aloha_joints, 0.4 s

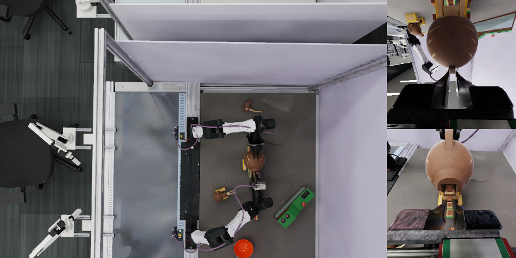R joints 32 117 77 10 -58 -28, 362 72 117, -7 96 -26, 100 7 1, 13. L joints 7 106 87 -74 60 -85, 355 184 211, 6 -87 -50, 100 7 0, 13. Camera 56 289 2009, -3 2 -100, 100 1 -3
[0.116, 1.853, 1.510, -1.292, 1.050, -1.476, 0.14, 0.554, 2.050, 1.349, 0.172, -1.019, -0.489, 0.15]

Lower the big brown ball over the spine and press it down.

[0.110, 1.845, 1.445, -1.213, 1.048, -1.506, 0.00, 0.554, 2.050, 1.349, 0.172, -1.019, -0.489, 0.00]
